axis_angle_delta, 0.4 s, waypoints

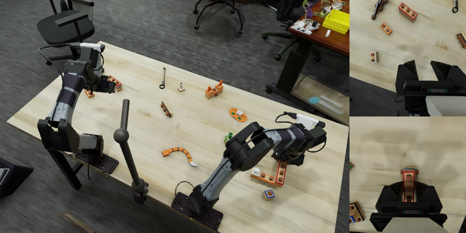R 352 -486 55, 28 4 -96, 8 -100 -1, 31. L 218 325 214, 47 17 -87, 34 -94 -1, 51. Camera -382 -345 1064, 56 29 -78, 47 -88 0

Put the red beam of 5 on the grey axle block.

right position: 0.2 -0.2 -0.1; rotation: -0.73 -0.49 -0.48 0.6; gripper: 0.0
left position: 0.0 0.0 0.0; rotation: -0.29 0.27 -0.92 0.4; gripper: 5.1
